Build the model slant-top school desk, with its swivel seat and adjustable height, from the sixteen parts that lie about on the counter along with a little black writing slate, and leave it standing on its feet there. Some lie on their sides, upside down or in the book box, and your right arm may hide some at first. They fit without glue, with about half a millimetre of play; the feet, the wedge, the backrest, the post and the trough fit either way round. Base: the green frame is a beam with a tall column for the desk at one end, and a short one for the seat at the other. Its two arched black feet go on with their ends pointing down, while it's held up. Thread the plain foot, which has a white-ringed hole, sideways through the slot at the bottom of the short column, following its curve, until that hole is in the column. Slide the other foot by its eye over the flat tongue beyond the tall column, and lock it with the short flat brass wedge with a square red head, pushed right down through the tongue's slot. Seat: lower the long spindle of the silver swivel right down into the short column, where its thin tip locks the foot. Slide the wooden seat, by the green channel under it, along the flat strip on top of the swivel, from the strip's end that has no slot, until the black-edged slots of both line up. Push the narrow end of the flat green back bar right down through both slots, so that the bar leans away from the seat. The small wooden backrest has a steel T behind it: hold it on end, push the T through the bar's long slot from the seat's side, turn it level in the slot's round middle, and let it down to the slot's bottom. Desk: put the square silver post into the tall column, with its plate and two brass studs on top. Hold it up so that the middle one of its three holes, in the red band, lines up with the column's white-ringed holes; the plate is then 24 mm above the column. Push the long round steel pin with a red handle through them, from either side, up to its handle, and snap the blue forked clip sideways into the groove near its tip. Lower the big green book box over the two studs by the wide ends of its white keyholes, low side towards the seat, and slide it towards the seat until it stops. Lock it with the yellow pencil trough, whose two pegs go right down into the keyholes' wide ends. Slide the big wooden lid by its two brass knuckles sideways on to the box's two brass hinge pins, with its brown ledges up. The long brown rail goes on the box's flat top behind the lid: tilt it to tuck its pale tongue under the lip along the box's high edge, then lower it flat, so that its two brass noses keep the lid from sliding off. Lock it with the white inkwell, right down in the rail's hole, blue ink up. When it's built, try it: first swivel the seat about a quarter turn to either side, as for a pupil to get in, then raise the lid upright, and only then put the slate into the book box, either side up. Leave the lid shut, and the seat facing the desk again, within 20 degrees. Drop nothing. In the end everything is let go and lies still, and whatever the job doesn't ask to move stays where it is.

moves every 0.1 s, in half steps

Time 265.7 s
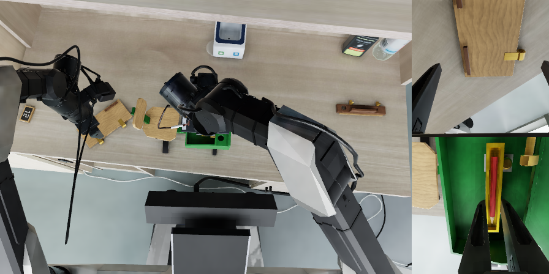C576 R498670299498597526600504495013 L420695307502600498560497420097

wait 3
R498502498
R496504498500504500490
R498508498
R498514498
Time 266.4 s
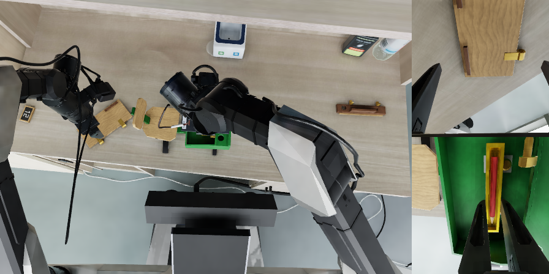C576 R498670300497596526600504493013 L420695307502600498560497420097

R498516498
R500520498498498498490
R502518498
R502512498
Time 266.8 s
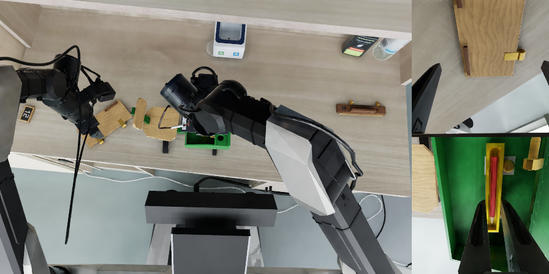C576 R497672300498597526600504494013 L420695307502600498560497420097

R500506498
R500506498
R500506498
R500506498
R500506498
R500506498
R500506498
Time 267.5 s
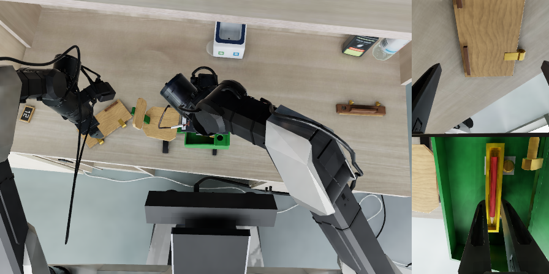C576 R497672300497596526600505494013 L420695307502600498560497420097

R500504498
R500504498
R500504498
R500504498
R500504498
R502504498
R500504498500500498514
R502504498
hold
R500496502500500502491
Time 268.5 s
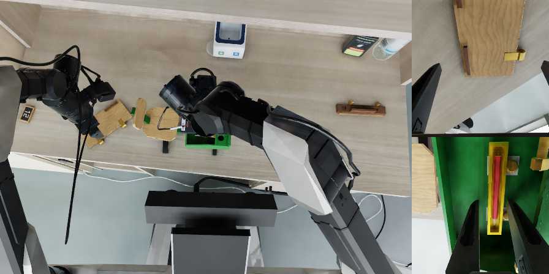C576 R497674299498597526600504494024 L420695307502600498560497420097

R502496502500500500490
R502496502500500500494
R498496502
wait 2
R500482498 L502500500
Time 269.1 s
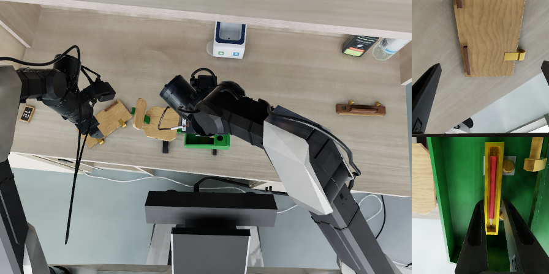C576 R497674299498597526600503494017 L420695307502600498560497420097

R500468496
R498448496502500504500
R498438496
R508426504504504504500
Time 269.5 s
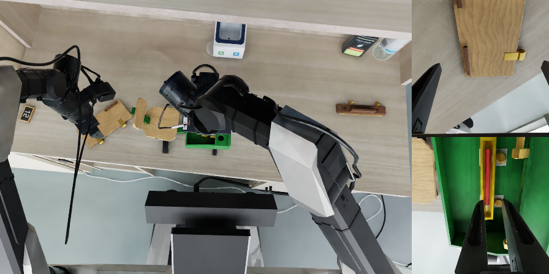C576 R499668298499597524600502494017 L420695307502600498560497420097

R517424513504506506500
R552432529504512508500
R577438544506518508500
R603464554506522508500
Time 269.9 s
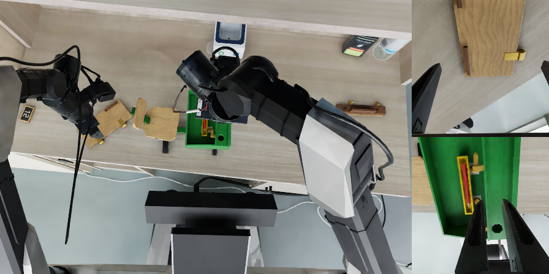C576 R508657303498597526599506486017 L420695307502600498560497420097

R603486556507522510500
R595508543504520506500
R574518536504516504500
R543512520502510502500
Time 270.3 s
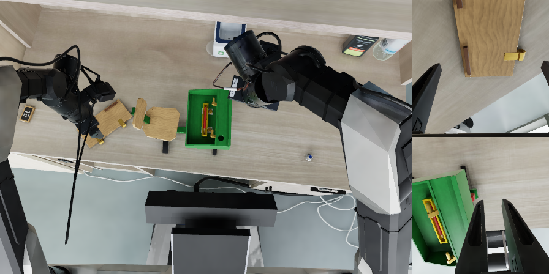C576 R523659311497596529596510475017 L420695307502600498560497420097

R521502509
R506496504
R504496504
R502494502
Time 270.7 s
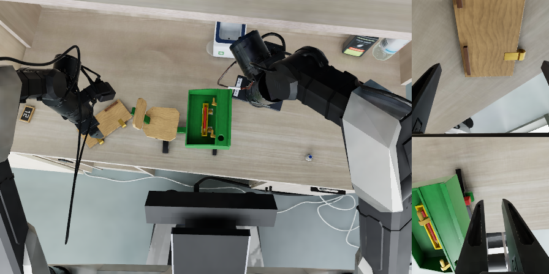C576 R526661312498596528596510473017 L420695307502600498560497420097

R502492502
R500492502
R500492502
R500494502
R500496502
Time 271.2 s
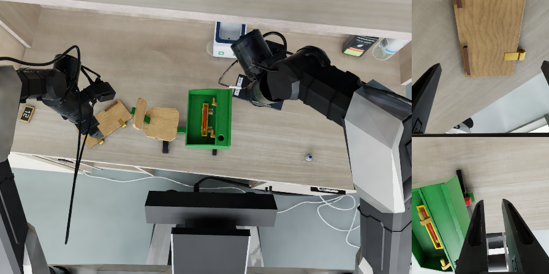C576 R526660312497596529596510473017 L420695307502600498560497420097

hold
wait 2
L498514500500498500500
L498526500
L500540500
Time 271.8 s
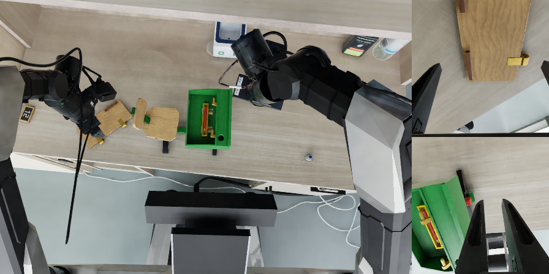C576 R526660312497596529596511473017 L420698308502600499561497420097

L500546496
L500540496
L500532494
L500520498
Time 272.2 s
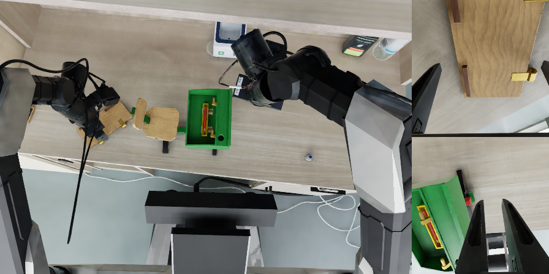C576 R526660312497596529596511473017 L420704307502600498561497421097

L500512498
L500508500
L500506500
L500504500500498500460
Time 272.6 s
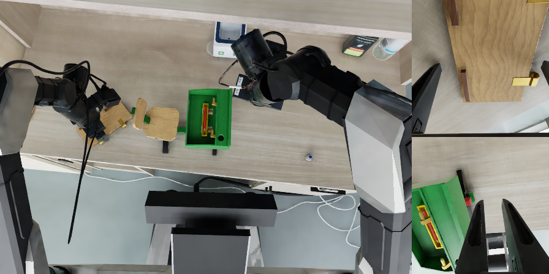C576 R526660312497596529596511473017 L420706307502600498561497421091

L500500500500498500460
L500500500500500500460
L500500500500500500460
L500500500500500500460
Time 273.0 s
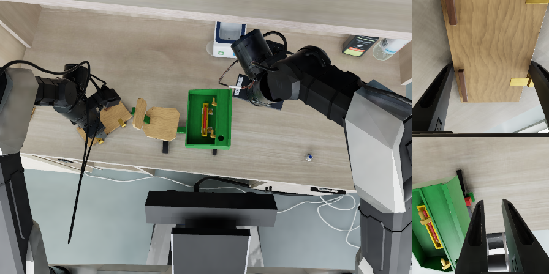C576 R526660312497596529596511473017 L420706307502600498561497421071

L500500500500500500460
L500490500
L500480500
L500466500
L500452504
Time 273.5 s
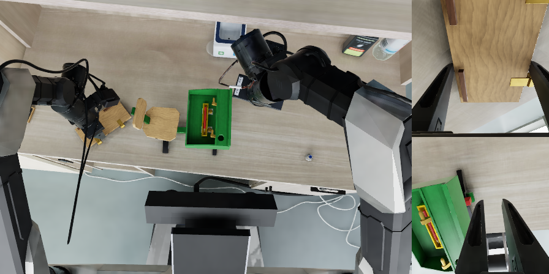C576 R526660312497596529596511473016 L420703306502600496561496421071

L500464504
L502482506
L500494504
hold
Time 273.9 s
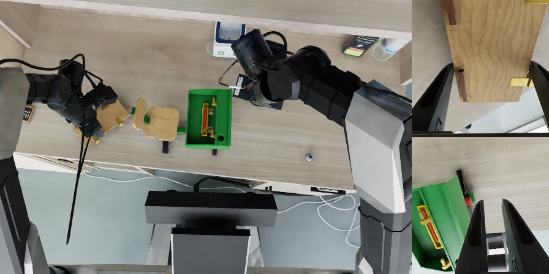C576 R526660312497596529596511473016 L420700306502600497561496421071

hold
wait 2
R518502493500500500540 L498472496500494498490
R535506486500498500540 L496446492498486498490
R569508472498496498540 L493410490500478496490
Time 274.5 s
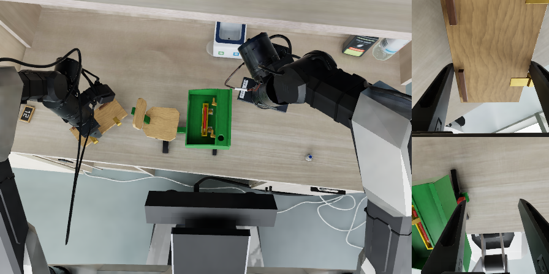C576 R530661311497596528596510475055 L420694304503600495566494425071

R590508463500496498540 L491390490502474496490
R606508460500498496536 L499380490502472494490
R610508462500496496520 L510380491502470494490
R610512468500496498506 L534392492500468494490
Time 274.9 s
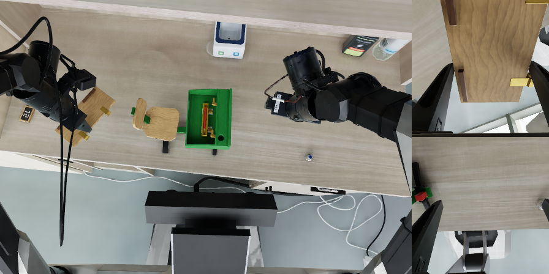C576 R549664304498596528598508480096 L420672301507600494581491442071

R611518472500498498500 L554398495500466494490
R611524480500498496500 L586422497500470492490
R611530486498498496500 L600440500502472492490
R610536496498498496500 L614466502500478492490
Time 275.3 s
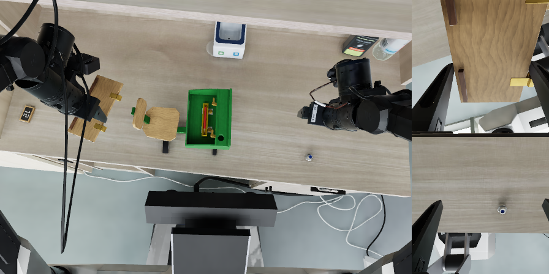C576 R570669301498596527599506485096 L436658301513599496592487464071

R608540502498498496500 L616480502500480492490
R605546510498498496500 L618496503498482494490
R603554514496500496500 L618504503498484496490
R599560521496500496500 L620512505498486496490
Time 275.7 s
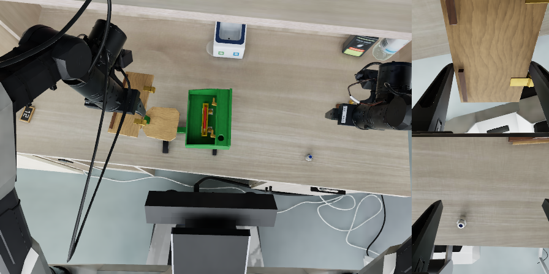C576 R590677304500596527599503489096 L458656302517599497596483480071

R598560527496498496500 L620514503498486494490
R596562533498498498500 L618518505498486496490
R594564537498498498500 L616518506500486496490
R578556530496498498500 L608522506500488496490
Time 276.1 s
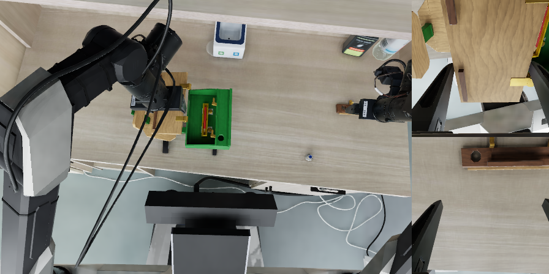C576 R606686310501596527600501492096 L478659303519598498598481491071

R559546523 L598526503500490496490
R531530510 L564526502
R516518505 L538524500
R504508502498498500500 L516516501
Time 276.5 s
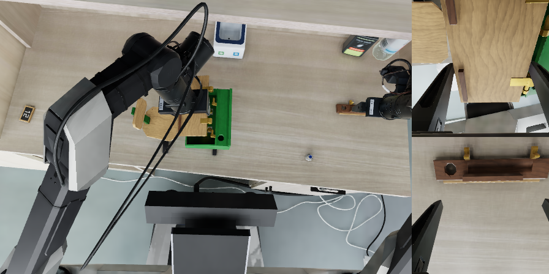C576 R614692313501597526600501493096 L492664302520598498598480495071

R502504502 L510510503
L506506502
L506504500
L504502500
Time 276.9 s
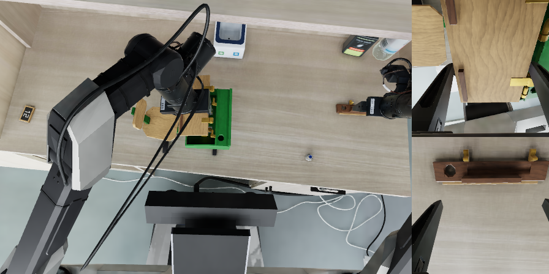C576 R614692314502597526600500493096 L492665303520598498598479495071

hold
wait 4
L502502498
L502504496500502502490
L502504494
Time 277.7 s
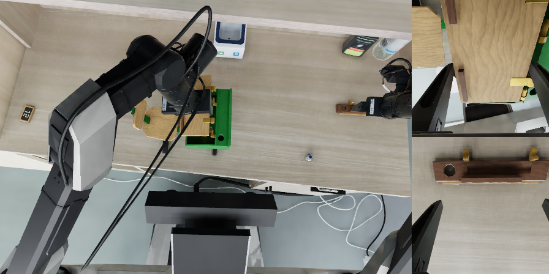C576 R614692313501597526600500493096 L493665303520598499598480495071

L502504492
L502506492500500502490
L502506494
hold
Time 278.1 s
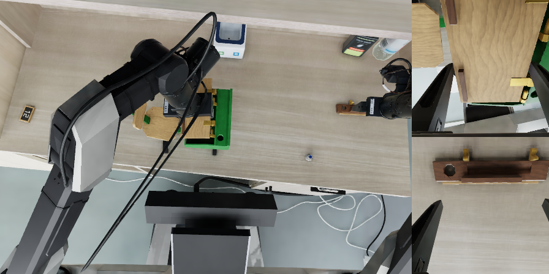C576 R614692313501597526600500493096 L494667302519598499598481495071

hold
hold
hold
hold
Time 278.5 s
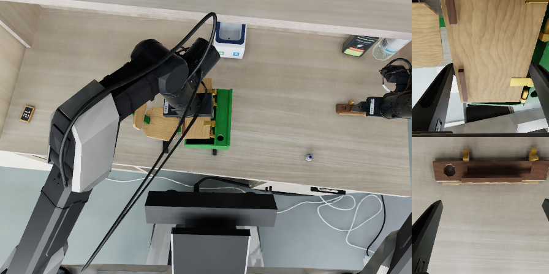C576 R614692313501597526600500493096 L494667301519598499598481495071

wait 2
L498498494502502502490
L497496490
L497496486
L497498488
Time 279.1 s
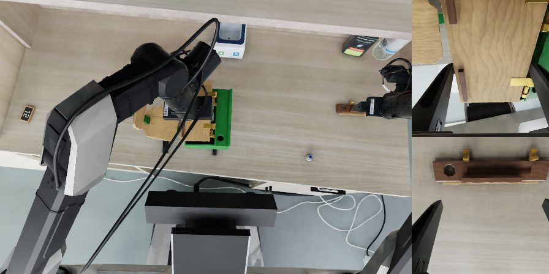C576 R614692313501597526600500493096 L493666300519598499598481494071

L495498488
L497498486
L497498484
L499498484
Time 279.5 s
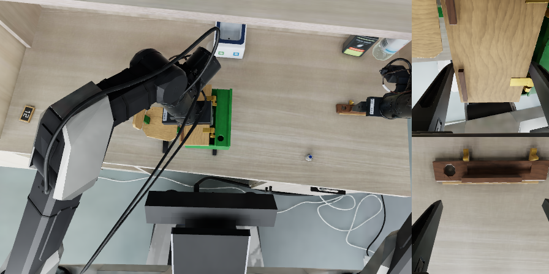C576 R614692313501597526600500493096 L493666297518598499598482494071

L499498488
L500498494
hold
hold
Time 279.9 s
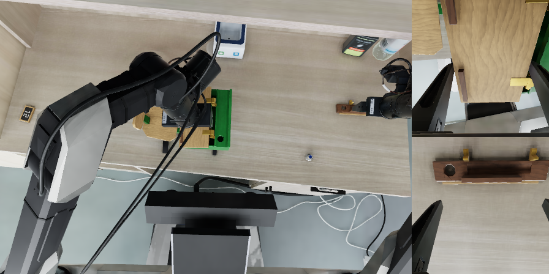C576 R614692313501597526600500493096 L493666296518598500598482494071

hold
L500498498500502500516
L500498500500502500516
L500498500500500500513
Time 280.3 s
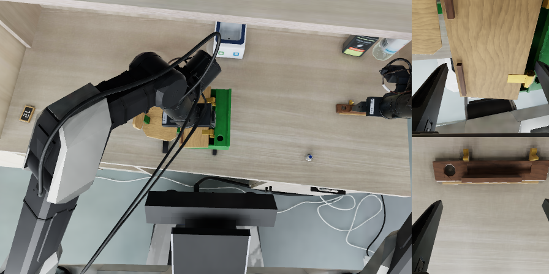C576 R614692313501597526600500493096 L493666296518598500598482493084

hold
L498504500
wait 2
L496486500
L494470502
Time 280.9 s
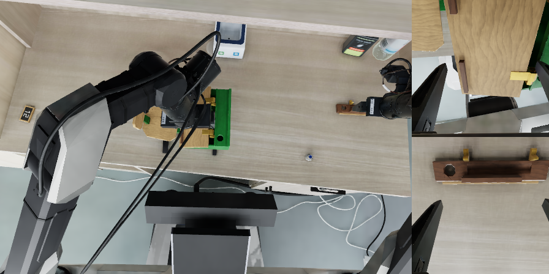C576 R614692313501597526600500493096 L492666295517599499598483493085

L481456513502496500500
L465448524506492498500
L428458542510482497500
R500500502 L399472558516474497500
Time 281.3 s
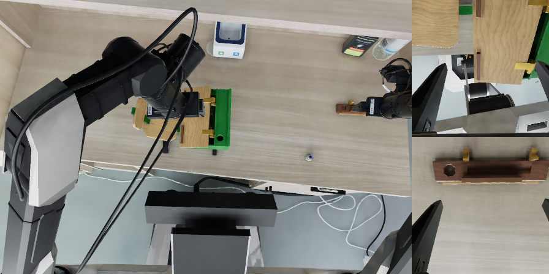C576 R614692313501597526600500493096 L484656301519598505598481500085

L381482563516472499500
L379486559514472499500
L399486550512476499500
L416488543510480499500
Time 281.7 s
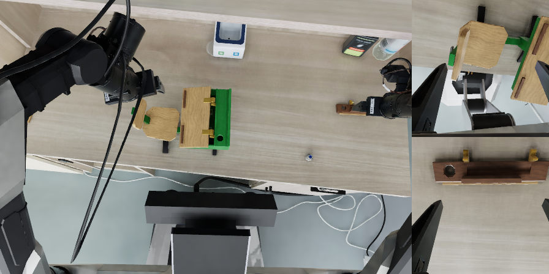C576 R614692314501597526600500493096 L465654311518597516597480513085

L453494525506488500500
L477498511504494500500
L492500504
L494498504
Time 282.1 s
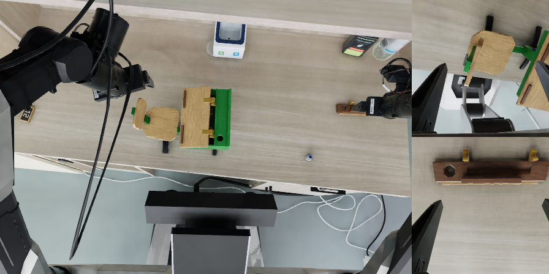C576 R614692314501597526600500493096 L459653313517597519596480518085

L496498504
L496498504
hold
L498498504
hold
R500512504
R499524510502500500500
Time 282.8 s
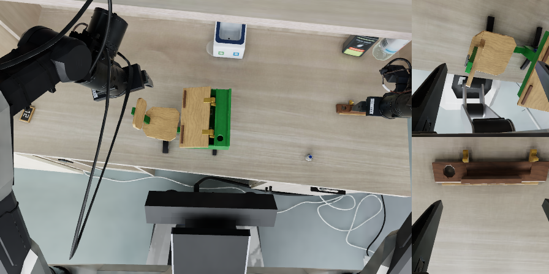C576 R614693314501597526600500493096 L458653314517597519596480518085

R499540510
R499546510
R496542508
R498534506
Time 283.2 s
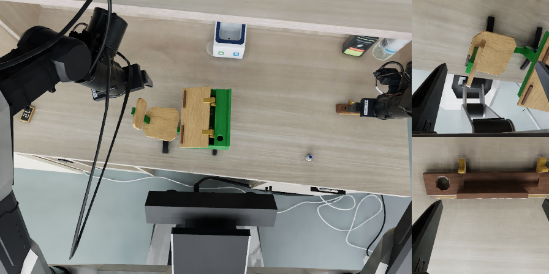C576 R615700315501597526600501493096 L458653314517597519596480518085

R498522506
R498514504
R498508504
R498506504
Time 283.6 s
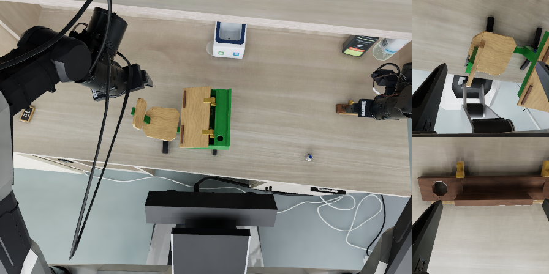C576 R615703316501597526600501493096 L458653314517597519596480518085

R498502504502500498460
R498500502502500498460
R498500502500500500460
R498500500500500500460
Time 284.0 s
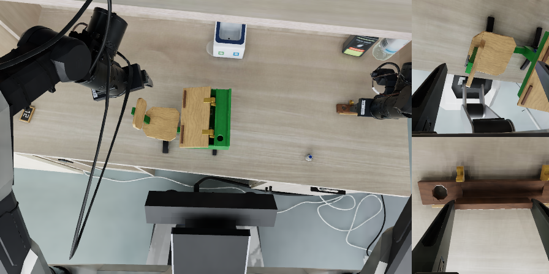C576 R615703317502596527600500493071 L458653314517597519596480518085

R498500500500500500460
R498500500500500500460
R500492496
R498482492
R497472484
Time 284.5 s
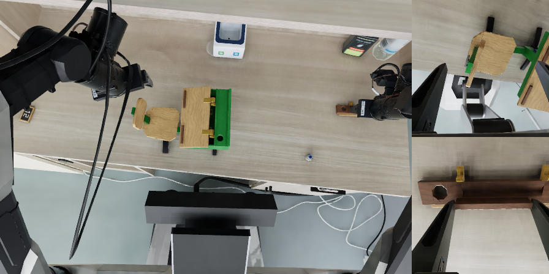C576 R614702315502597526600500493071 L458653314517597519596480518085

R499458484
R501466490
R504482498
R504494500
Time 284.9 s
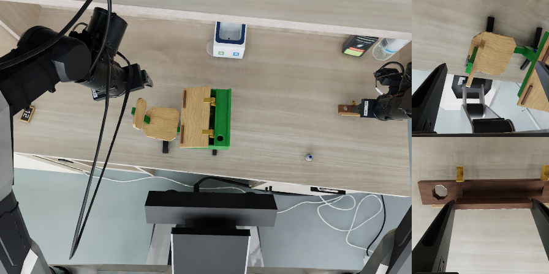C576 R613697314502596527600500493071 L458653314517597519596480518085

hold
hold
hold
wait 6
R478484493502492500490
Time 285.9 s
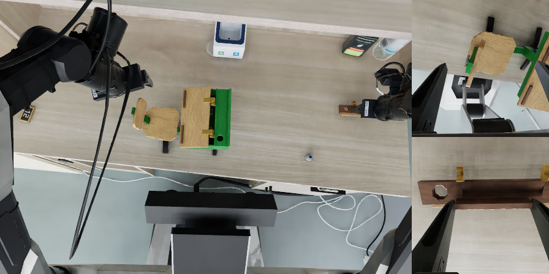C576 R614697313502596526600500493071 L458653314517597519596480518085

R457470486502482502490
R429446480504472504490
R409432481508464504490
R401424477508460504490
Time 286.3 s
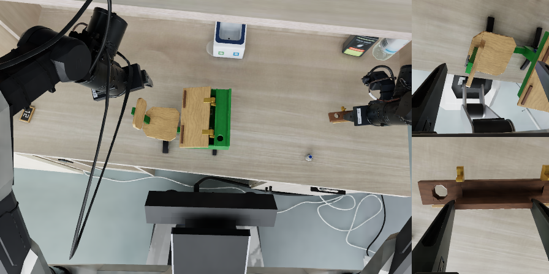C576 R601689308494596527599502513071 L458653314517597519596480518085

R401424477508460504490
R399426480510460503490
R397430478508460506490
R395432478508458506490
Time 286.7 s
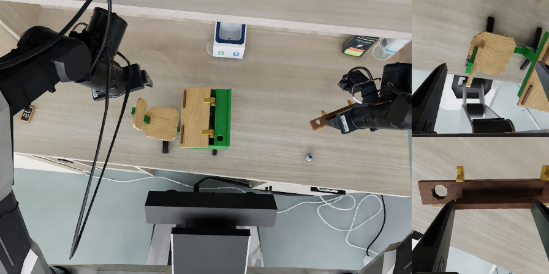C576 R584678304486595528593503536071 L458653314517597519596480518085

R393434480508458506490
R389438484508456506490
R389442486508454506490
R387446492510454505490
